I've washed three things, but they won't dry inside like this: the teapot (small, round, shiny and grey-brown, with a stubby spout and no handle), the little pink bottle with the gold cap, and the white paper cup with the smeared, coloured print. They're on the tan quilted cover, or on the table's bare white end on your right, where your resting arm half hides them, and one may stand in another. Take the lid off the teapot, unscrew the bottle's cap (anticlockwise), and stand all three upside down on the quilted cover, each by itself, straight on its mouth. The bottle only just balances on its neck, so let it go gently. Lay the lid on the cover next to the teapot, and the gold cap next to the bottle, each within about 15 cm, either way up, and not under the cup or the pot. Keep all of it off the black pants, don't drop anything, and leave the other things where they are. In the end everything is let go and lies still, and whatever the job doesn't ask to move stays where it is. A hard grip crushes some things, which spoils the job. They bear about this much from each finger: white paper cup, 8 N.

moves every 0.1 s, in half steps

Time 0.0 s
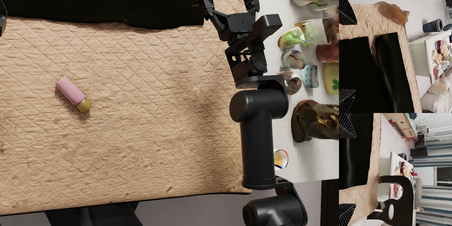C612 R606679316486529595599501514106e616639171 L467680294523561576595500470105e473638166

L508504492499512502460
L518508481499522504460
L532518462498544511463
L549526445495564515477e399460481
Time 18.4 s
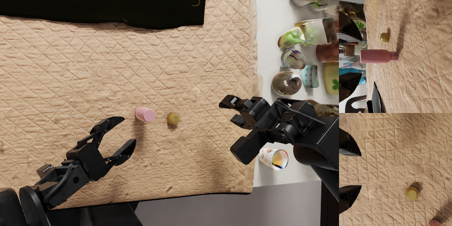C612 R622691228499600500432499573051e669602160 L546691217578547541454499589056e430609176

R642494535 L494498493
R641494533
R639494533
R637494534
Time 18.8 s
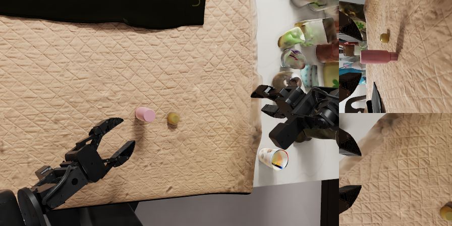C612 R645690233499600500432499573051e675589163 L545691216578547541454500589056e430609176

R637494534
R638492537500502500500 Le499498513
R636490538 Le499498513
R630490539
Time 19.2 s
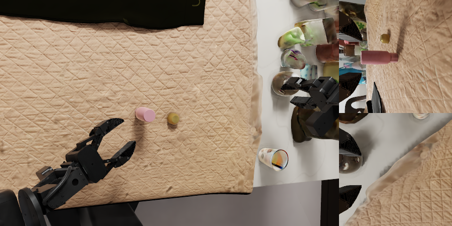C612 R675690239499600499431500573051e676586170 L546691216578547541454500589056e429608177

R620492540
R586492533
R554492528
R523494517
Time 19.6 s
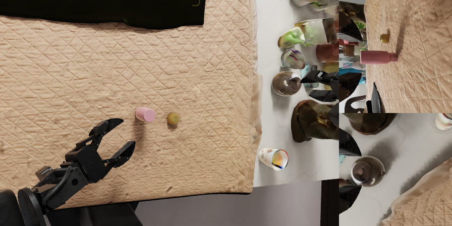C612 R691689244500600500432500574051e674591178 L545691216578547541454500589056e429608177

R506496509
hold
hold
hold
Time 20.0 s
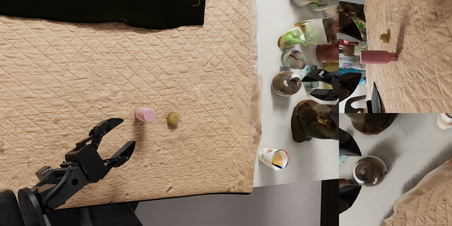C612 R691689245500600500432500574051e673592179 L545691216578547541454500589056e429608177

R499514502500500500480
R499530504500500500480
R497548505500500500484
R499556506500500500493
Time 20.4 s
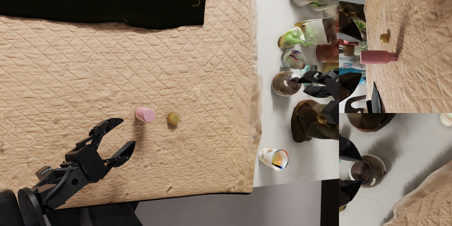C612 R691696245500600500432500573033e672595182 L545691216578547541454500589056e429608177

R497540503
R497520503
R503506503
hold
